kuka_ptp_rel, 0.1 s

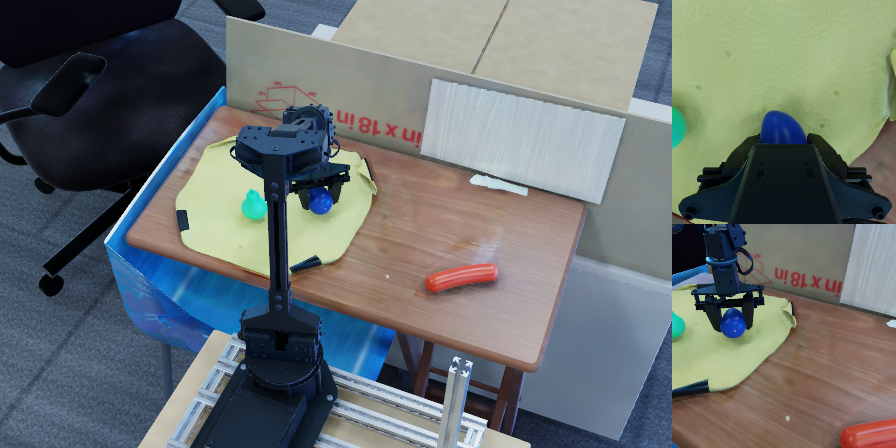R joints 15 15 19 1 59 -24, 304 84 32, 0 -1 -100, 62 -78 1, 38. Camera -611 -335 1040, 63 27 -73, 39 -92 0

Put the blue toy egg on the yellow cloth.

PTP_REL {A1 0.10, A2 0.29, A3 0.25, A4 0.02, A5 -0.52, A6 0.08}
GRIP(26.0)
